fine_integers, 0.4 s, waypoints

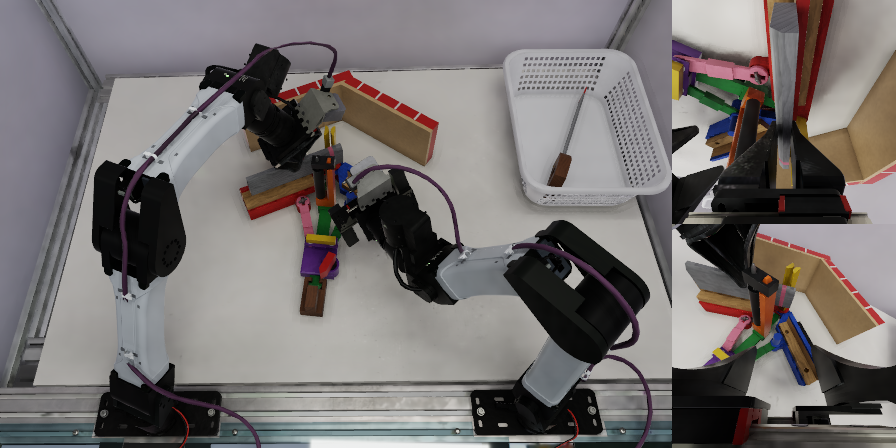R 352 -36 96, 87 43 -24, 48 -85 22, 88. L 423 86 112, 20 -46 -86, 92 40 1, 14. Camera -177 -14 929, 50 3 -87, 0 -100 -3
35173,-3562,9580,-22302,-7977,-18330,8821,42336,8592,11152,14696,22274,-3912,1383

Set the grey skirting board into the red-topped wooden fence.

35170,-3568,9568,-22306,-7976,-18328,8814,42007,8775,10366,14720,22510,-4192,0
